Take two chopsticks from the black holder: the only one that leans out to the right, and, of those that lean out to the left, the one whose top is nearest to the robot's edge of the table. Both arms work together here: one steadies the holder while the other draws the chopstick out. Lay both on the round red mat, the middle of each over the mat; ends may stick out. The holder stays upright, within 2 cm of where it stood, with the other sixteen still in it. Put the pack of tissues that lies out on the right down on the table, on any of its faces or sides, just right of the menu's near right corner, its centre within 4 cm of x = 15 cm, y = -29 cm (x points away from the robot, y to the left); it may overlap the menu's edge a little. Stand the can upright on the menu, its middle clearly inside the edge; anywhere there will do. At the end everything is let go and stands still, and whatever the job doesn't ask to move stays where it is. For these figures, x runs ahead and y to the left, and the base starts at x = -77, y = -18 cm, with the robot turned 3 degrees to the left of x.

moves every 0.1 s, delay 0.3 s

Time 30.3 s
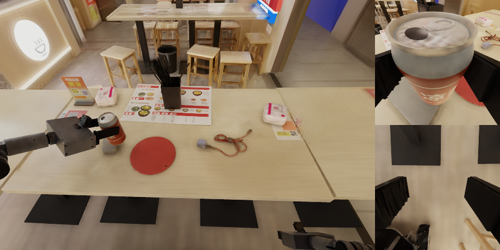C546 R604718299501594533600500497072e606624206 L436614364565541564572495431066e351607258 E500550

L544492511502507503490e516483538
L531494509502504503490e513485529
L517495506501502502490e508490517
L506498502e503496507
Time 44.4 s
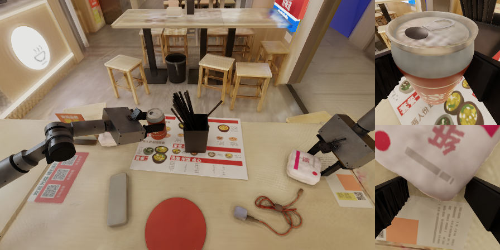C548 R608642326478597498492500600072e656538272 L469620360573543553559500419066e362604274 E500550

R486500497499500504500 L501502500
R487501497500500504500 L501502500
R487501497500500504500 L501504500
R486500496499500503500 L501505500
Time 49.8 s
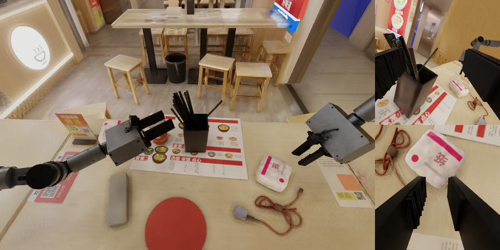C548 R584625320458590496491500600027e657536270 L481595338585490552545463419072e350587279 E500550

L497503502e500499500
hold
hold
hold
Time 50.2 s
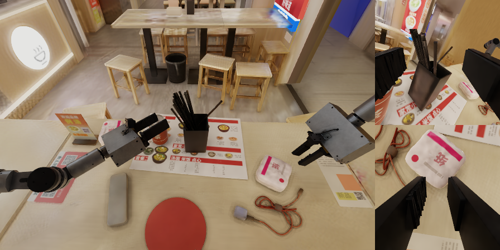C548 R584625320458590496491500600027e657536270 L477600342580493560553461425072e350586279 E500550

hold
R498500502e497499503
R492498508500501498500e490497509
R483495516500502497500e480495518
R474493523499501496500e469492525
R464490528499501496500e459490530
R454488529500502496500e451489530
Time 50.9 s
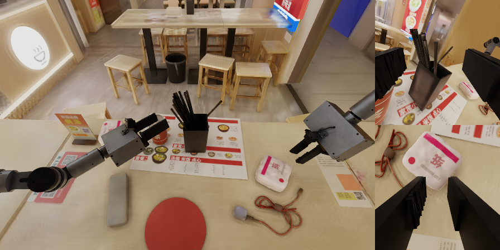C548 R582625323459591496492501600027e653535273 L476600342580493560553461425072e350585279 E500550

R445485527501502496500e444488528
R437483524502502496500e438488525
R431481520502502496500e434490520
R428480513502502497500e432491514
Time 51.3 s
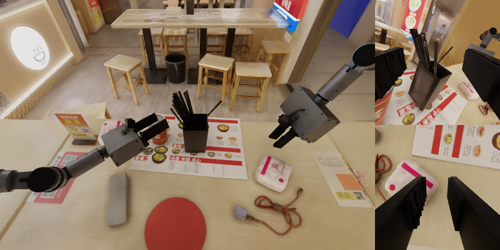C548 R562619337464593497496502600027e633531286 L476600342580493560553461425072e350585279 E500550

R427480506e434492507
R430481499502501499500e438494502
R436484495e446495497
R446486492502500500500e455497495
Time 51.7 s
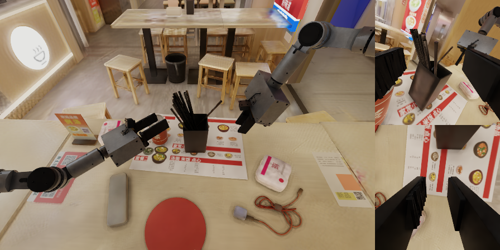C548 R537611344468595500500500600027e609527294 L476600342580493560553461425072e350585279 E500550

R460489492e469497495
R477494493e482498496
R491498498e494499499
R498500499
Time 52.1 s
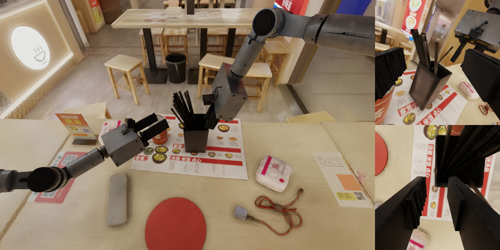C548 R512605342469595503501498600027e588525294 L476600342580493560553461425072e350585279 E500550

hold
hold
hold
hold
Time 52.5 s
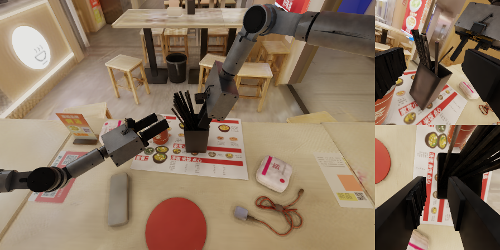C548 R508604342469595503501497600027e584525293 L476600342580493560553461425072e350585279 E500550

R499505501 L504500502500500501495
R498510501 L507499505501500501495
R498512500 L507498506501500501491
R498512500500501501500 L508499505501500501491
R498512500 L508498505501500501491
R498512499 L509498505501500501491
R498512500 L509498507501500500491
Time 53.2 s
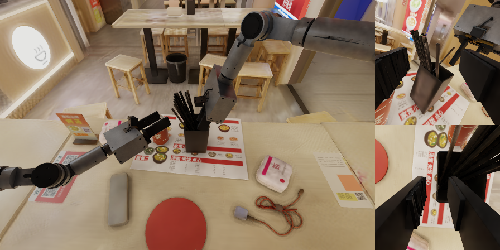C548 R507607342468595503501497600027e584527294 L478600344579494560554462425062e352585281 E500550

R498512500 L510498508501500500491e510507503
R497512500 L511499508500500500491
R497512501 L511498508500500500491
R497512500 L512498508500500500491
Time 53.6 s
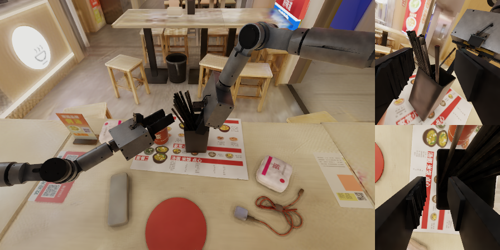C548 R506612342468595503502497600027e583529294 L482599347579494560555464424048e356586283 E500550

R497512500 L511498509500500500491
R499507500500500500495 L507499505500500500491
R500502500500500500495 L502499501500500500491
R500500500500500500491 L501500499500500500491
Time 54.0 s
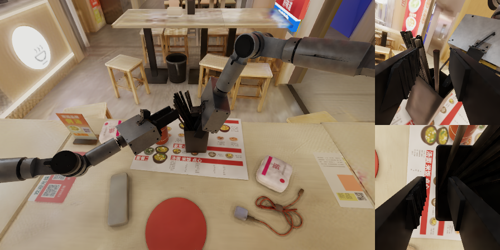C548 R505617342468595503502497600027e582532295 L487598350579494561555464424034e360587285 E500550

R500500500500500500491 L500500500500500500491
R500500500500499500491 L500501500500500500491
R500500500500500500493 L500500500500500500491
R500500500500500500495 L500500500500500500493
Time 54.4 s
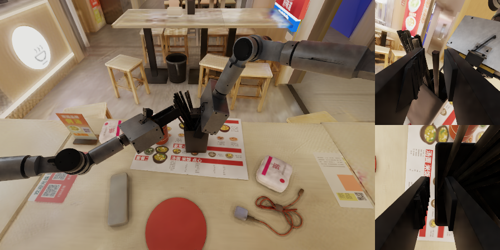C548 R505618343468595503502497600017e582533295 L488599351579494561555464424021e361587286 E500550

R500500500500500500495 L500500500500500500494
R500500500501500500495 L500500500500500500495
L500500500500500500495
L500500500500500500495
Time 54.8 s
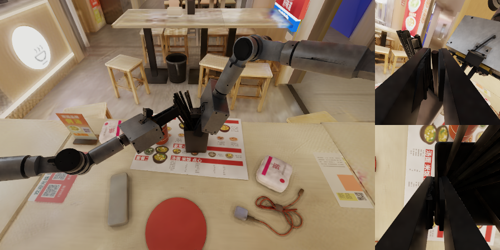C548 R505618343468595503502497600002e582533295 L488598351579494560555464424006e361587286 E500550

L500500500501500500495
R500500500500500500505 L500500500501500500495
L498495500500501500505
L495490501
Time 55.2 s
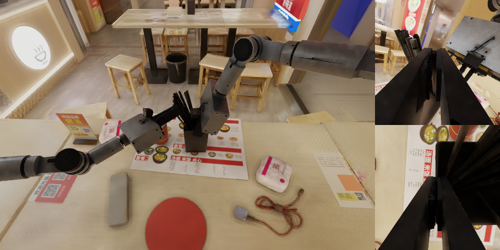C548 R505618343468595504502497600002e582533295 L488598351580494560554464424005e361587286 E500550

L493487502
L494487501501501500500
L494488502
L493488502501501499500
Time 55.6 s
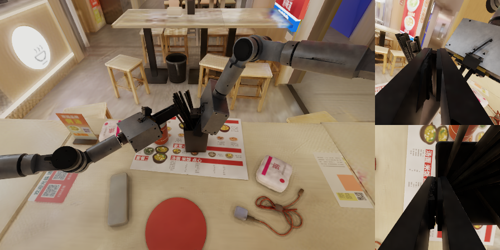C548 R505618343468595504502497600002e582533295 L487596351580494560554464424005e360586286 E500550

L493487501
L493488501501501500500
L493487502
L493487502500501499500
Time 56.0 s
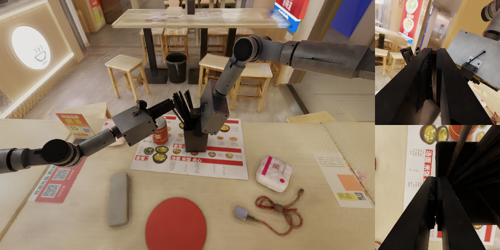C548 R505618343468595504502497600002e582533295 L484591351581493558553465423005e357583286 E500550

L493488501501502499500e493498496
L493488502
L493488502
L493488501500501500500
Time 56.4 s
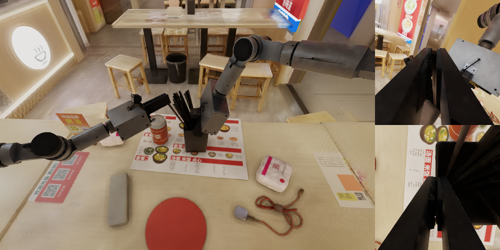C548 R505618343468595504502497600002e582533295 L482585352582492557551466421005e354580285 E500550

L494487501
L493487502501501500500
L493487502e494501495
L493488502501501499500e495501495
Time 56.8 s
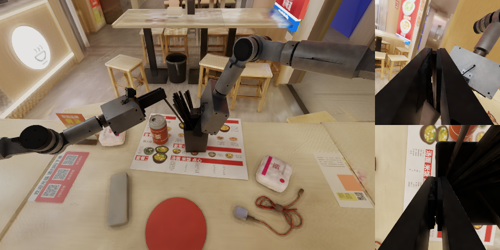C548 R505618343468595504502497600002e582533295 L479581352583492555550466420005e351577284 E500550

L493488502
L493488501501501500500
L494487501
L493488502501501500500
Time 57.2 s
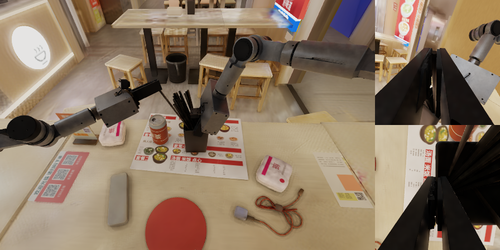C548 R505618343468595504502497600002e582533295 L476575353584490554548467419005e349576283 E500550

L493488502
L493487502501501500500
L494488502501502500500e496500496
L493488502
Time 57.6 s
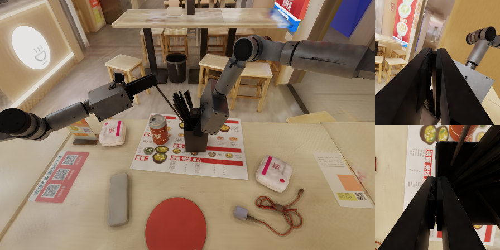C548 R505618343468595504502497600002e582533295 L474570353585490552547468418005e346573282 E500550

L493488502
L493488501500501499500
L496491502493505501500e496485501
L499498503486507503500
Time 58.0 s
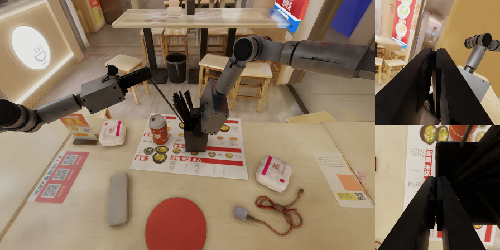C548 R505618343468595504502497600002e582533295 L471565354586490551546469417005e344571281 E500550

R500501500500500500524 L498494504486507504500
R500501500500500500524 L499494503485507504500
R502495499500500500507 L499491503485507504500e504470507
R504489499 L499489503485507504500
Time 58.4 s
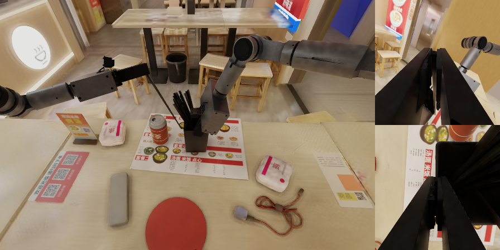C548 R505618343468595504502497600011e582533295 L470563354590499544540458418005e343563282 E500550

R504486500 L499486504485507504500
R505487501 L500488504486508504500
R505487501 L501489503485508504500
R504487500 L501490503484507504500
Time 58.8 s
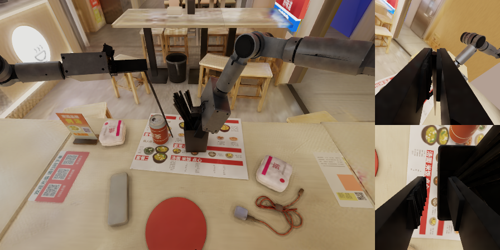C548 R505615342468595504501496600026e583531295 L470560354594515532534442426005e345552285 E500550

R504487500 L501490503485507504500
R504487500 L501490503485507504500
R503492500 L501494503491504502500
R501498500 L501498502e506504504
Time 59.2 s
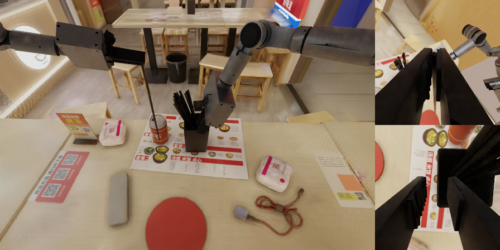C548 R507610342468595504501496600026e585528294 L470557355595527515531428437005e352547290 E500550

L500502501e501507501
L500502501
L500502501
L500502501
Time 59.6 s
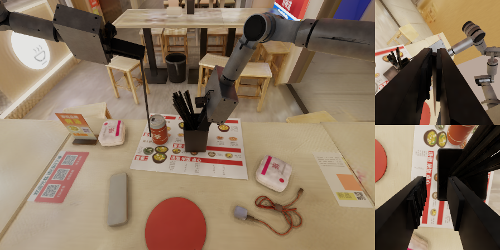C548 R508607342468595504501496600026e586526294 L470553355595531507529423443005e358544294 E500550

hold
hold
L505505498498500502500e503499502
L521520488494503505500e513496508
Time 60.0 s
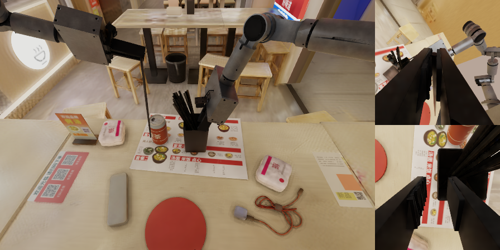C548 R508607342468595504501496600026e586526294 L470554355595531507529423444005e358545294 E500550

L540538474488507510500e528492514
L552555461483509517500e542488519
L556569449481509523500e554484520
L551579440481508528500e563482517
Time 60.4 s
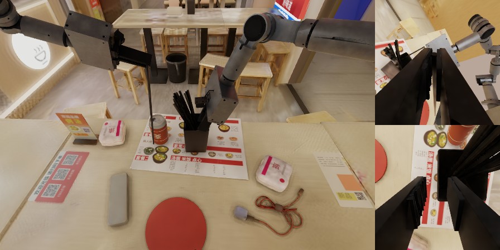C548 R508607342468595504501496600026e586526294 L476561352593537502533421448005e363543296 E500550

L539584436483507532500e571481512
L524585437486505536500e576481506
L507581443490502538500e577482498
L492572454496499538500e573484491
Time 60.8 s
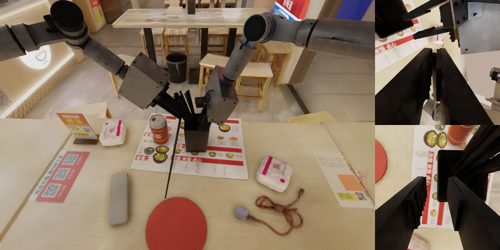C548 R508607342468595504501496600026e586526294 L496591329572565478557425466005e386537302 E500550

L480560467501497536500e567487485
L475547479504496532500e558490482
L475535489506496526500e548493482
L480523495506497519500e534496485
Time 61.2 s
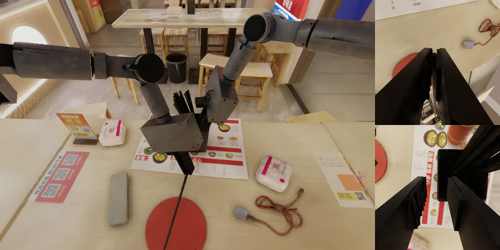C548 R508607342468595504502496600026e586526294 L497623307528591469589464473005e416530300 E500550

L487511499504498511500e519498491
L495504500502500504500e507499496
hold
hold
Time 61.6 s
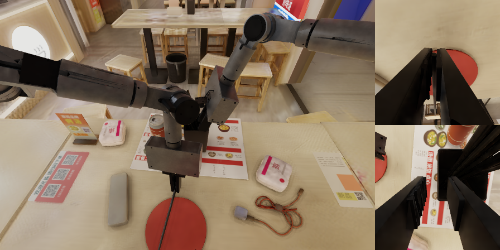C548 R508607342468595504501496600026e586526294 L487636303497597478597498477005e434527293 E500550

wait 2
R503499496502504504500 L500503500
R506497493505508509500 L500506500
R512496493507509511500 L500507500
R513498494506509512500 L500507500
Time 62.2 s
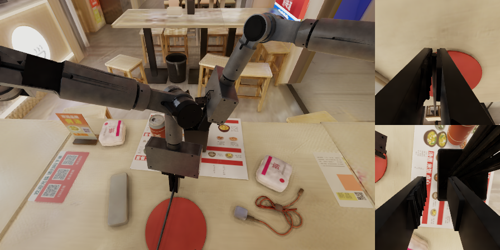C548 R508607342467594505503496600026e588525293 L486636303495598479597500477005e435527292 E500550

R514500496505508512500 L499507500
R515501498506508512500 L499507500e495507505
R515502500505508513500 L500507500e495508505
R514502501505508514500 L500507499
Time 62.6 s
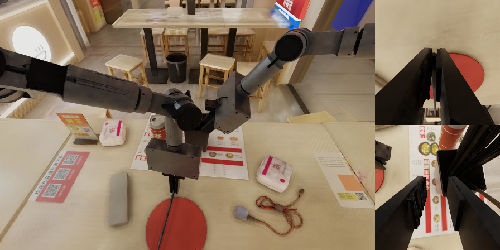C548 R512606339453586519518488598026e606519291 L486639303495598479597501477005e436528293 E500550

R514503503504508515500 L500507500
R514503504504508514500 L500507500
R513503506503508515500 L500507499
R512502505503506515500e499492498 L499506499
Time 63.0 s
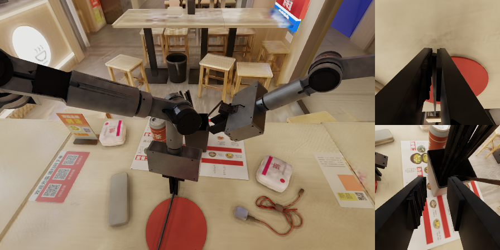C548 R517606340440572534533485593026e619517288 L486641303494598480597501477005e435531294 E500550

R513503506503507515500 L499504500500499499521
R511501505503506514500 L500502500500499499521
R512501507501508515500e513521506 L500500500500500500506
R511501506501508516500e519529507
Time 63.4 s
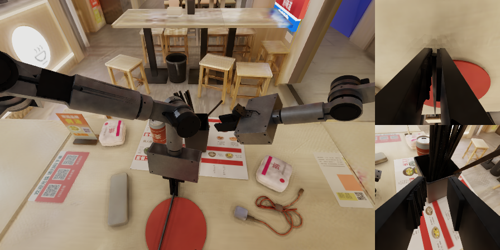C548 R522606343429554546548489587026e623517287 L486644303495598480597500477013e435532294 E500550

R510499506500508516540 L500495500
R509498505500507515540 L500490500
R506499503500504509520 L500493500
R505499502500504509506 L500492500
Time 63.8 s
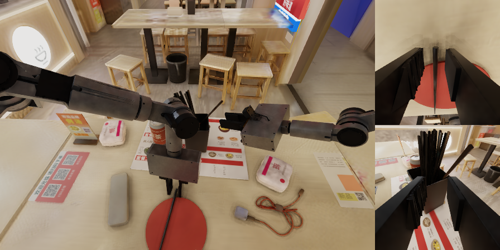C548 R526604346424534555558498581039e625523289 L486644303495598480597500478026e435532294 E500550

R505493504500506514500 L500489500
R506495503499507516500 L500487500
R505493503499507516500 L500487500
R504493502498507516500 L501487500
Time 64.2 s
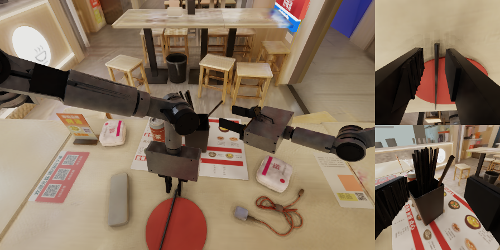C548 R529602347424519562564508576071e628531290 L486640303495598480597500477026e434530294 E500550

R504493502498507516500 L501487500
R503494501498507516500 L500487500
R502493501498507516500 L500487501
R500497500498504509500 L500492501
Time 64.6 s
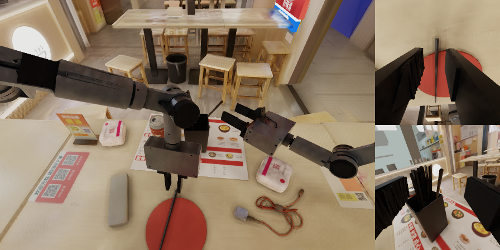C548 R531598349428501570568525569071e629541292 L486635303495598480597500477026e433527293 E500550

L500498500
hold
hold
hold
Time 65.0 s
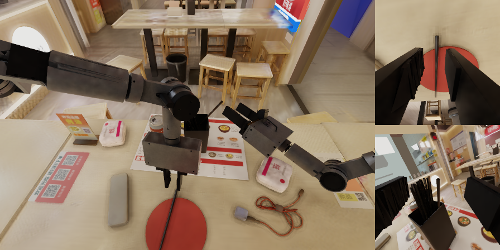C548 R532595349435490575568538563071e627549293 L486631303495598480597500477026e432524293 E500550

hold
L501499501500501500500e501502500
L505498502500505498500e500503501
L509497504500509495500e497504502
L511495506501512494500e495505504
L514492508502516492500e494506504
L517490510503519490500e493507505
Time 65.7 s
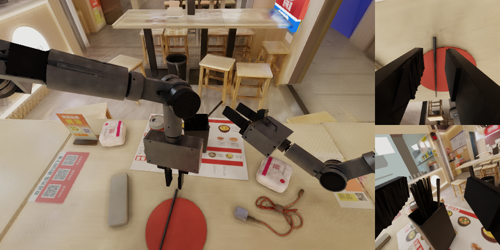C548 R532595349435490575568538563071e627549293 L487630304497598480596498473026e432525293 E500550

L518489513504521489500e492509506
L519487515505522489500e491510506
L518485518506523489500e491511506
L517483520506523488500e489512507
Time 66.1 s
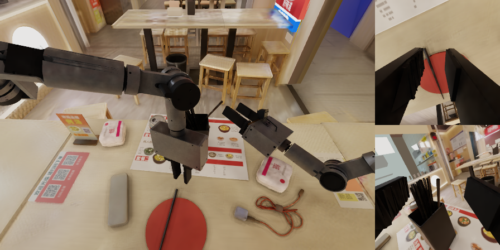C548 R532595349435490575568538563071e627549293 L494626308504599483585488448026e429527295 E500550

L516482522507523488500e488513507
L513482525509522488500e488513507
L510483526509521489500e487512506
L507483527510520490500e489513505
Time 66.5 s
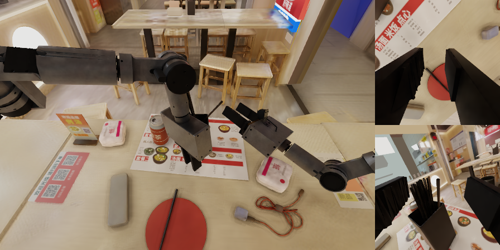C548 R532595349435490575568538563071e627549293 L502619316516598488558481421026e425532298 E500550

L504483528510518491500e488512505
L500484527510516493500e489512504
L498487525509514494500e490511504
L497489523508512494500e490510503
